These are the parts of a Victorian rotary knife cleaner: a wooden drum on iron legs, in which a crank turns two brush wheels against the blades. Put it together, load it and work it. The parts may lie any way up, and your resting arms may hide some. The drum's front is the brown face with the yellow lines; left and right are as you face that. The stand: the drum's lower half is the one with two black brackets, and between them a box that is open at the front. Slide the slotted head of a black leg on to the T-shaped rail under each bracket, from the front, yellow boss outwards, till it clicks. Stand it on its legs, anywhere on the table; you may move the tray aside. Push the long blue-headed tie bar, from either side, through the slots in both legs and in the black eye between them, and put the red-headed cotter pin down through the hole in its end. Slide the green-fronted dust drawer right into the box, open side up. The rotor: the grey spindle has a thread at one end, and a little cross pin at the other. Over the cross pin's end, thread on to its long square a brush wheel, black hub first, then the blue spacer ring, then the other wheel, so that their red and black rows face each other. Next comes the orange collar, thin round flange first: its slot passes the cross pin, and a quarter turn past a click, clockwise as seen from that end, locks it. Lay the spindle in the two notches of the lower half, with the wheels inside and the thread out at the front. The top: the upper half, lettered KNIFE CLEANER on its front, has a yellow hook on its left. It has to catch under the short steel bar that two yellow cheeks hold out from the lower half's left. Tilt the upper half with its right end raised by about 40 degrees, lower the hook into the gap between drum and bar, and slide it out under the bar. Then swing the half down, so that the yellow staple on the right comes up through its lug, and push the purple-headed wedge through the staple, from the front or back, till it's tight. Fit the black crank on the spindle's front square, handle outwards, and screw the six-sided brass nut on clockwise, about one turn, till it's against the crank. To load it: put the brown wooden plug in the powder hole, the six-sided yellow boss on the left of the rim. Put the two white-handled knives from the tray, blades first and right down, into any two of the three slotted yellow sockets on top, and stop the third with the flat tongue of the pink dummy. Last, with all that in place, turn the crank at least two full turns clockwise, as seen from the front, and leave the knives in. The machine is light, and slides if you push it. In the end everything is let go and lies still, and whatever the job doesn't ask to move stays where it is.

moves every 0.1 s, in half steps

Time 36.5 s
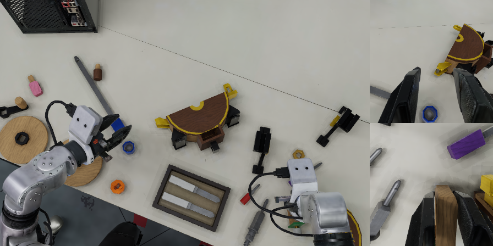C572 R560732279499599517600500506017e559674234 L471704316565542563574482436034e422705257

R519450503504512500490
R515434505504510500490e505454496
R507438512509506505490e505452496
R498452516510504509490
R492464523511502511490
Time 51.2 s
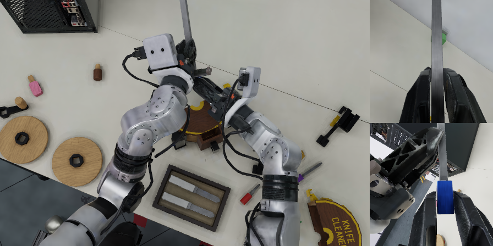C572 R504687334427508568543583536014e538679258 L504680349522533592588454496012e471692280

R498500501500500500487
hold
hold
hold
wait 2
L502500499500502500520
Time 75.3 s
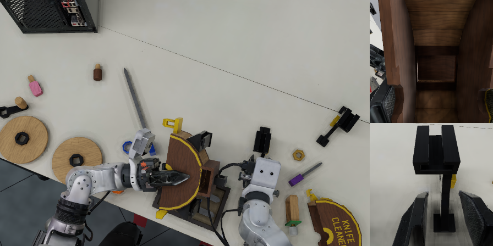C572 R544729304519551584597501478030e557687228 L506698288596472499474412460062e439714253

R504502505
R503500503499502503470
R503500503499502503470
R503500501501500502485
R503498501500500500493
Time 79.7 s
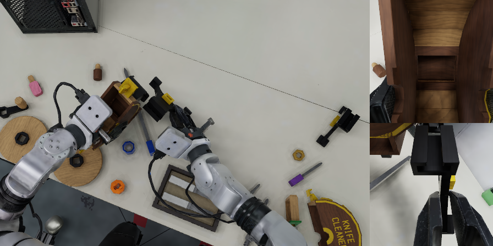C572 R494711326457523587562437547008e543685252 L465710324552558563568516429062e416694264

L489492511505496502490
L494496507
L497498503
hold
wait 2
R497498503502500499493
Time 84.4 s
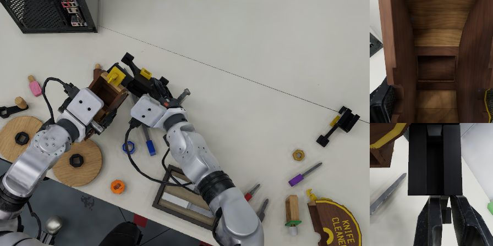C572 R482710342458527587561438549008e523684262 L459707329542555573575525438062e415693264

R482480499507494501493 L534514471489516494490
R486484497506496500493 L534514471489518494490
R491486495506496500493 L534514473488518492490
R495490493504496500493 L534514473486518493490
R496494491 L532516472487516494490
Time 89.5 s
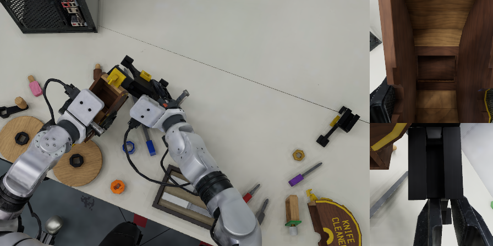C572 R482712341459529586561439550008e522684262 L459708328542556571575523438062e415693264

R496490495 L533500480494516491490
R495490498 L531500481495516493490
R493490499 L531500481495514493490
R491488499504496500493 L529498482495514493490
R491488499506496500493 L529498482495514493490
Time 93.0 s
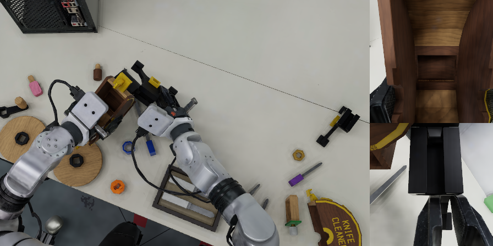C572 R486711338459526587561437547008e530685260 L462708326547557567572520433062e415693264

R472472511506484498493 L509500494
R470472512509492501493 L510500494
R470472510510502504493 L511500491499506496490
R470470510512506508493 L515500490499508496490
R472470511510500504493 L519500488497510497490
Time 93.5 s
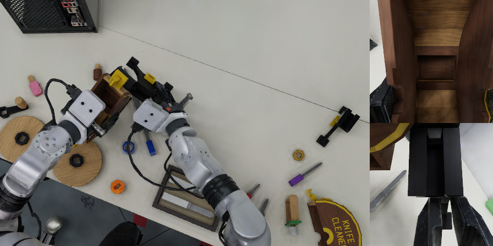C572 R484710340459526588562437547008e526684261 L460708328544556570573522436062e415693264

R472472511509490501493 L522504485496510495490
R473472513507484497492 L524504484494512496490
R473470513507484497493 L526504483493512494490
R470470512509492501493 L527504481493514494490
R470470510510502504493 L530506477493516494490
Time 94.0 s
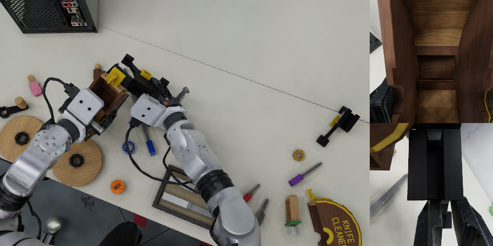C572 R482710342456527585559437551008e522684262 L459708329542556572575524438062e415693264

R470470510513506506493 L533506476493516492490
R500500500500500500493 L535504475493518492490
R500500500500500500492 L537506474492518490490
R496496500 L539506474492520490490
R497492503 L536502477494518491490
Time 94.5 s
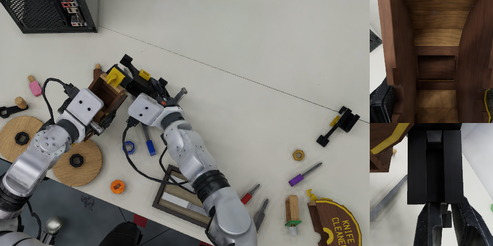C572 R481711342457528586561439550008e520684262 L458708329541557572575524438062e415693264

R497490503 L536502477494518491490
R497490503 L538502476494518491490
R497490503 L538500476494518491490
R502490499 L536500477494518490490
R507492495 L538500476494518490490
R507492491 L536500477494518491490
R507494491 L535500479494516491490
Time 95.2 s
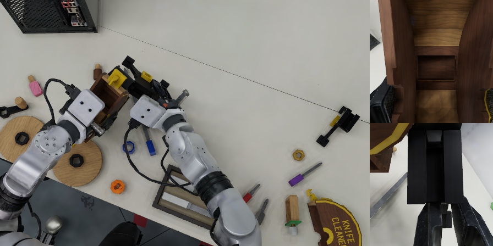C572 R482711341458528586561439550008e522684262 L459708328542557571574523437062e415693264

R508494493 L531500481495514493490
R508494493 L527498482497514493490
R510494492 L526498485497512493490
R510494492 L523498487497510493490
R511494491 L520496490498510494490
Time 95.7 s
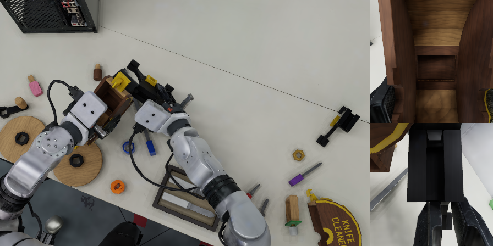C572 R484712339458528586561438550008e526685261 L461709327545557568572521434062e415694264

R511496489 L516496491499508496490
R511496489 L515494494500506496490
R510496492 L511494496
R511498491 L508494499
R513500490 L504494500
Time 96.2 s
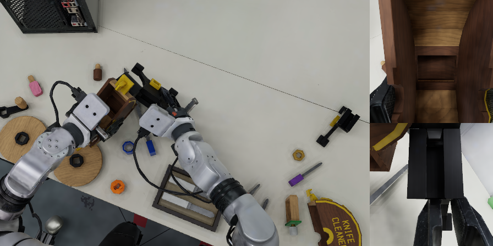C572 R487712337458527587561438549008e530685259 L463709325549558565570518431062e415694264

R515500490 L503494501
R513502490 L500494504
R510502494 L498494505
R507502497 L496494506
R506504498 L494496507
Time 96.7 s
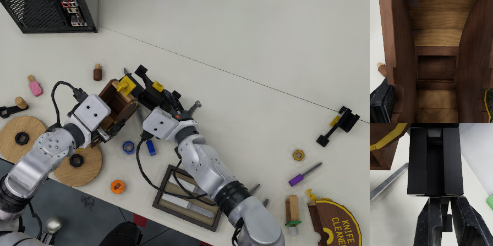C572 R488712336457526587561438549008e533685258 L464709324550557564569518430062e415694264

R506504498 L494496507
R506504498 L496496506
R504504499 L495496504
R504504500 L495498504
R504504500 L495498504
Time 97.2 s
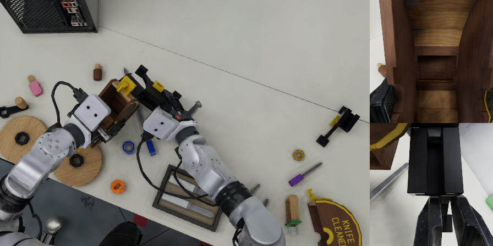C572 R488712335457525587561438548008e533685258 L464709324551557565569518430062e415694264

R503504501 L495498504
R502504499 L497498503
R502504499 L497498503
R502504499 L497498503
R502504499 L497498503
R502504499 L497498503
R502504499
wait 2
R507502495
R510502492
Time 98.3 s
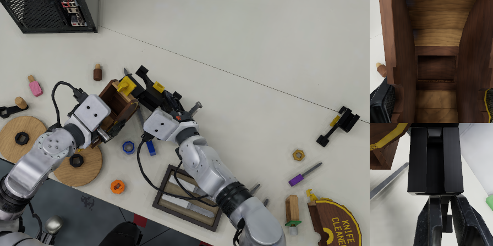C572 R488712335457525587561438548008e533685258 L464709324551557564569517430062e415694264

R513504488 L497498503
R513504488 L495498504
R510504492 L494498507
R511506491 L490498508503496503490
R513506488 L490498508503494503490
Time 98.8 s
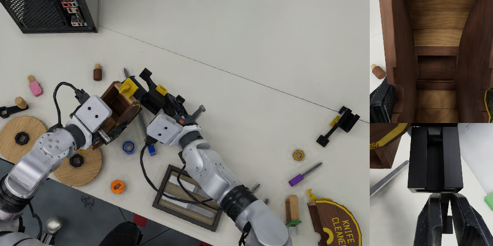C572 R490711333457525587562437548008e536686256 L466709323554558562567515428062e415694264

R514508488 L489498509503494503490
R514508488 L487498512504492505490
R496494491 L506504493
R489486489504494505493 L506506493
R493490488503496503493 L506506493
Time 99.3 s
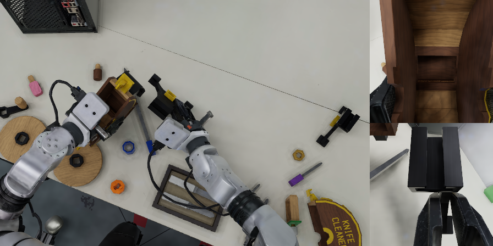C572 R495714331460527587562437548008e539686254 L463709325549557566570518431062e415694264

R497490486 L505504496
R495490487503494503493 L503502497
R494490491501496504493
R490488496503496503493
R484486498503494503493
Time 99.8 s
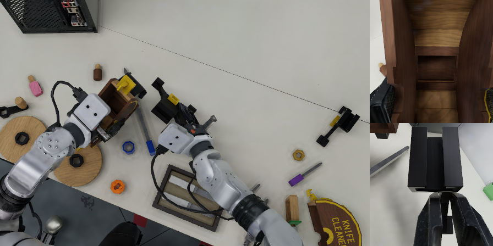C572 R496714329460527588562437548008e541686253 L464709325550557565570518431062e415694264

R487488499503496503493
R487490499
R487488499
R489490500
R489490500
R494492500
R496494501
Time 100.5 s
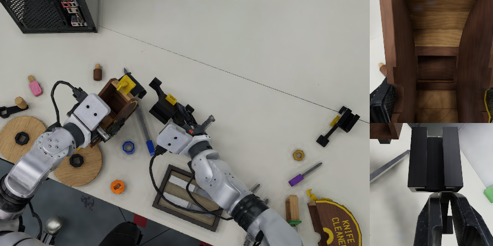C572 R495714329458526587562438548008e541686253 L464709325550557565570518431062e415694264

R498496501
hold
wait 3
R533502487491508506493
R568504471483518511493
R561508469470530521493
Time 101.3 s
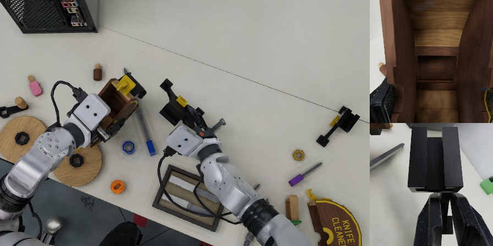C572 R502713326463528589567441546008e545685251 L464709325550557565570518431062e415694264

R530512473462538528493
R508512477459540532493
R509514479456542531493
R504516479456542531493
R503514480456542531493
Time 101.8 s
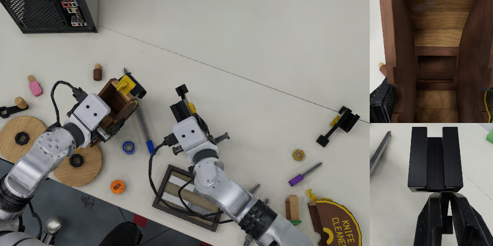C572 R505714323483547586589471534008e545685251 L464709325550557565570518431062e415694264

R503514481456542531493
R503516481456540531493
R506534483459538527493
R504550483462532524493e472528505
R504564488476520514493e476536494
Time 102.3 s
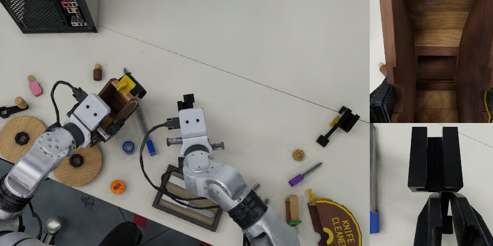C572 R505719320494567574599497511008e539687254 L464709325550557565570518431062e415694264

R505570491487510505493
R505560496
R501552497
R499536496
R498520494
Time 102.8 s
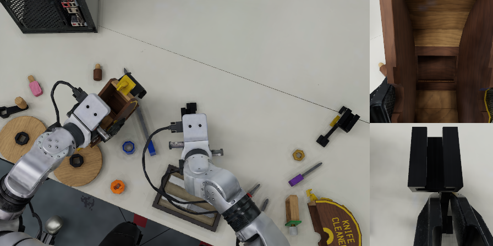C572 R506729320496569572600498507008e537692252 L464709325550557565570518431062e415694264

R495512493
R495510493
R495510493
R494512491
R497508493
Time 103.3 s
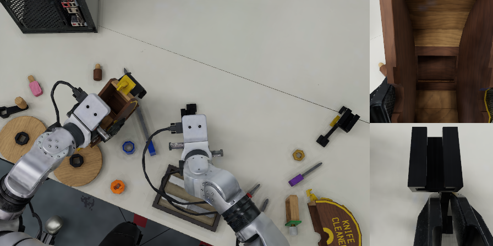C572 R506730319496569572600498508008e537692252 L464709325550557565570518431062e415694264

R499504496
R497502497
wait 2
R499502498498498501514
R499502498498498501511
R500502500500500500507
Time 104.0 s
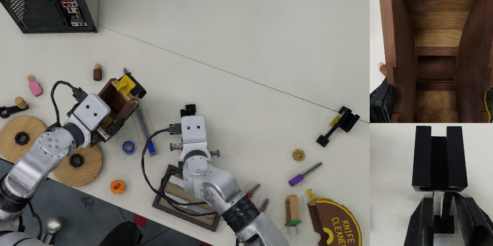C572 R505730319494570572600499509018e537692252 L464709325550557565570518431062e415694264

hold
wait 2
R503490490
R502480478
R501470470
R500468468
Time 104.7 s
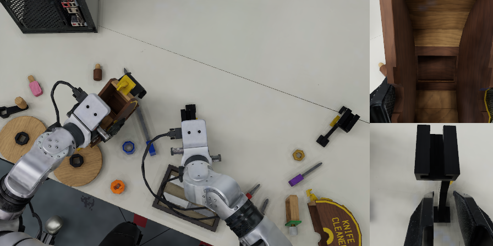C572 R506727316496569572600497509018e539693250 L464709325550557565570518431062e415694264

R500468468
R500470468
R498480479
R498490490
R500498496
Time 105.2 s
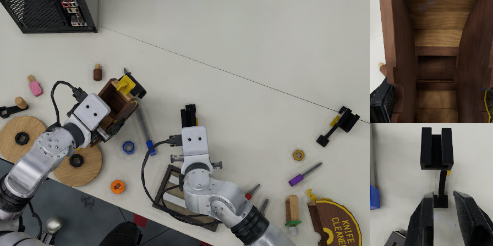C572 R506723311495569573600497509018e541693248 L464709325550557565570518431062e415694264

hold
hold
hold
hold
hold
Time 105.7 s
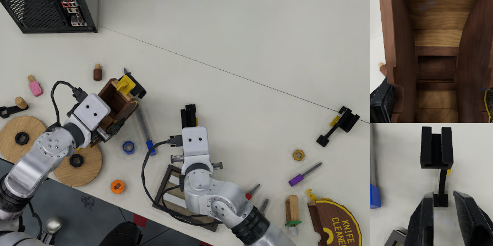C572 R506723311495569572600498509018e542693247 L464709325550557565570518431062e415694264

hold
hold
R502494488521500504500
R504486479543502506500
R504474479563502507506
R495464483569498507506
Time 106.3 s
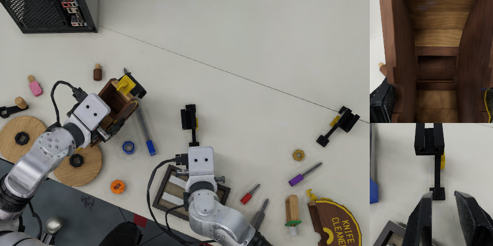C572 R508723306494552585600501506022e544699237 L464709325550557565570518431062e415694264

R494472500563498507506
R491482516556498505500
R493498531535498501505
R490508534516496498500
R491508521506496498500
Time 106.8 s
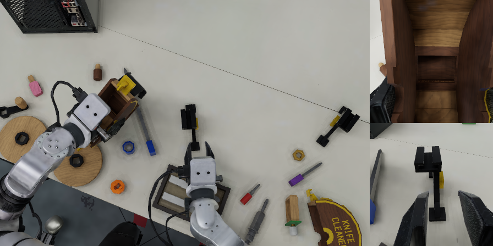C572 R508723310493527596600503506029e542704231 L464709325550557565570518431062e415694264

R492504507
R492498501
R493500499
R493498499
R491498499
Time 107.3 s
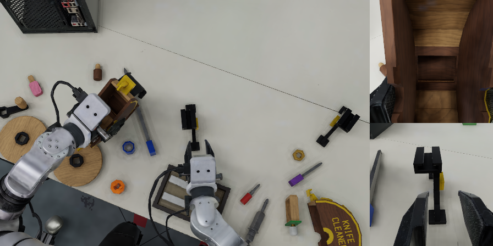C572 R508723311493526596600502507029e541704231 L464709325550557565570518431062e415694264

R493500499
R495500498
hold
hold
hold
R493504520
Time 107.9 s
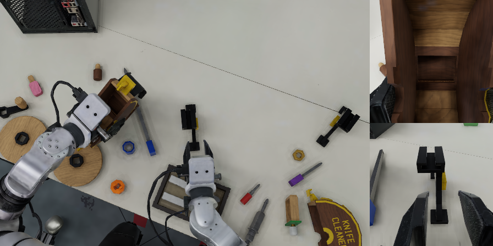C572 R507723311492526596600502508029e541704232 L464709325550557565570518431062e415694264

R488510539502498499500
R493512548
R504512542
R507508534
R507504527
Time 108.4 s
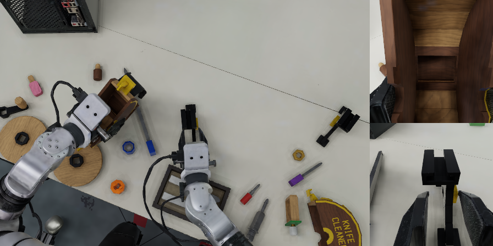C572 R504725319491526596600502509029e536705237 L464709325550557565570518431062e415694264

R507502523
R504500520
R503498514
R505500507
R506500504500500500471
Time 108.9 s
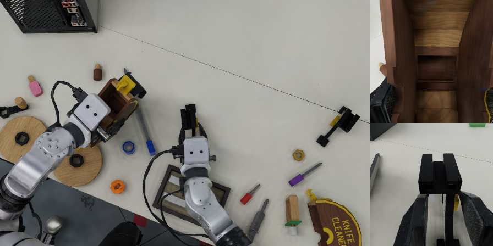C572 R504726322491525596600502509022e535705239 L464709325550557565570518431062e415694264

R506500504500500500471
R503500503499500498485
R503500503497500499493
R503500503497500499493
R503500501498500501493
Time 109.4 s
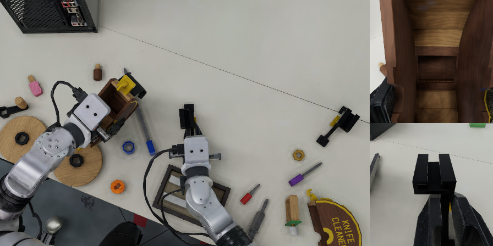C572 R505725322491525596600501509008e535704240 L464709325550557565570518431062e415694264

hold
hold
hold
hold
R502456484 L520502490498514501490
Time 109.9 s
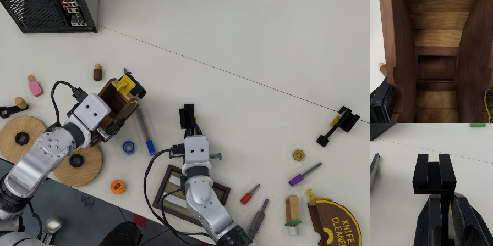C572 R505725322491526596600501509008e536704239 L464709325550557564569518430062e415693264

R504414468 L540504482497528499490
R499414438509496485493 L552506473496536500490
R492442415517490474493 L552506473496536501490
R492472415524486458493 L545506471496536501490
R491478430527482450493 L539510469494534502490
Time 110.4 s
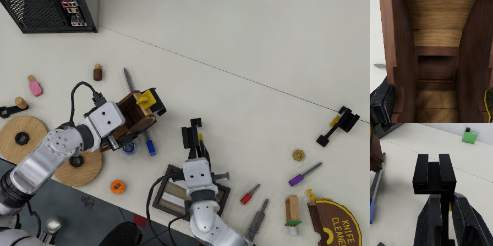C572 R507714308491521597597481513008e546700232 L474710318565559547549515414062e415691266

R490480444528482448493 L532510472495530504490
R494488447528484448493e520490468 L528508474497528503490
R488488464527484450493e511494480 L521506478497522503490
R485486480526486453493 L518506480497520503490
R483486507518490469493 L511502489499512503490
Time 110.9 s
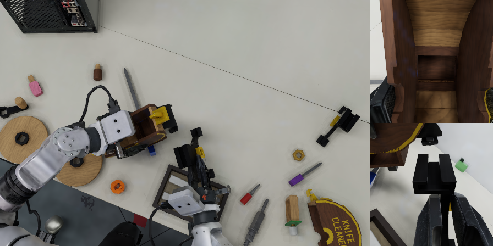C572 R506712300485508598582445517008e550697229 L479712313571562533532513406062e415689268

R486488523509496485493 L503502497
R491494521
R499498509
R503498503
hold
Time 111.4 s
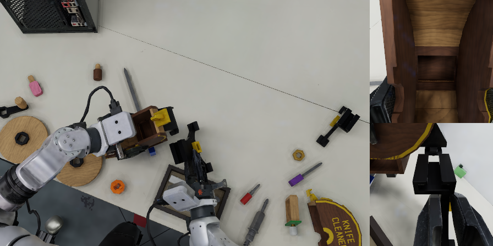C572 R504711302483506598579441517008e549698231 L479712312571562532531513406062e415689268

hold
hold
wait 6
R499500503
R497502508501498502493
R497502510
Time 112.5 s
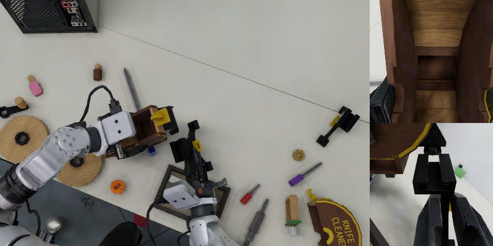C572 R504711303484506598579442517008e549698231 L479712313571562532531513406062e415688268

R496500512
R496498512501498502493
R498500512
R497500508
R500500504
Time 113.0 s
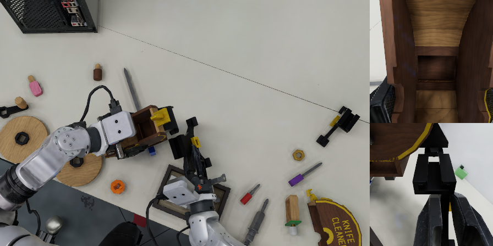C572 R503711305483505598580442517008e548698232 L479712313571562532531513406062e415688268

hold
hold
hold
hold
hold
hold
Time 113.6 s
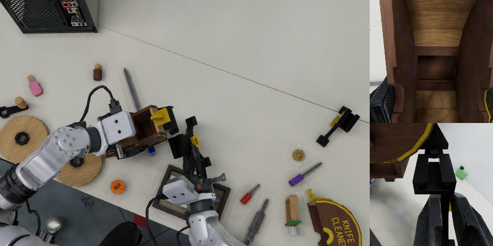C572 R503711305482505598580443517008e548698233 L479712313571562532531513406062e415688268

hold
hold
R499500503498500501493
R500502504496498501493
R497500510
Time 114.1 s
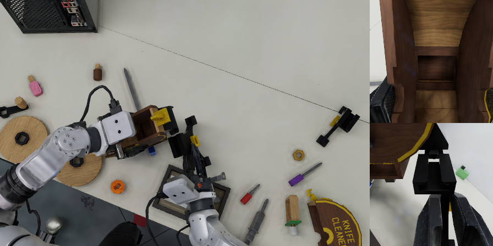C572 R503711306482506598580443519008e548698233 L479712313571562532531513406062e415688268

R496500512
R498500512
R498500512
R497500514
R496498512
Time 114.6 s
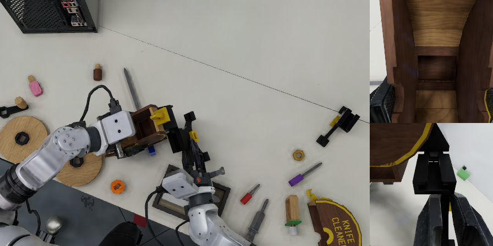C572 R502711308481507598580443519008e547698235 L479712313571562533532514406062e415688268

R496498512
R495496515 L502500495
R495496515 L504500494
R497496514 L502500495
R497496514
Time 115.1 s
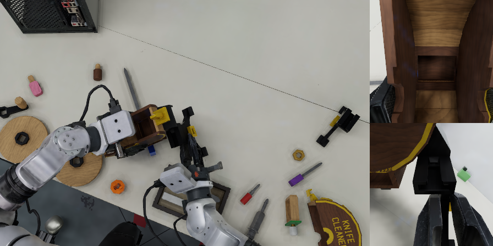C572 R501710311481507598580443519008e546698237 L479712313571562533531514406062e415688268

R497496514
R495498515499498498493
R495498515
R497498514
R497496514
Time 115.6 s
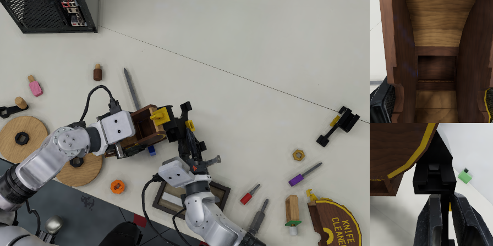C572 R500710314480507598580443520008e545698239 L479712313571562533531514406062e415688268

R496496517
R495496515
R495496515
R496496517
R496496517
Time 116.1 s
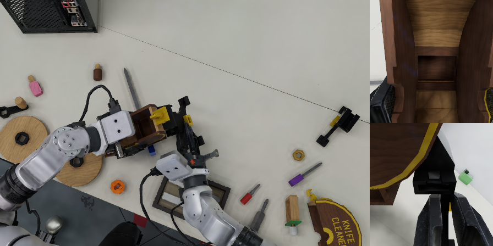C572 R499710317480507598580443520008e543697241 L479712313571562534532514406062e415688268

R496496517
R496496517500498500493
R496496517 L503500497
R496496517 L503500497
R497494519 L504500494
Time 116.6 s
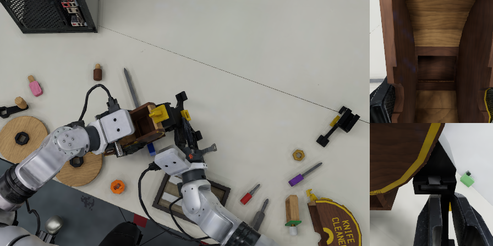C572 R498710320479508598579443521008e542697243 L478712314570562536534515407062e415688268

R499494518 L505500491
R499492518 L507500491497506499490
R497492520 L507500491497506499490
R499492520 L507500491497506499490
R502492514 L508500488497506499490
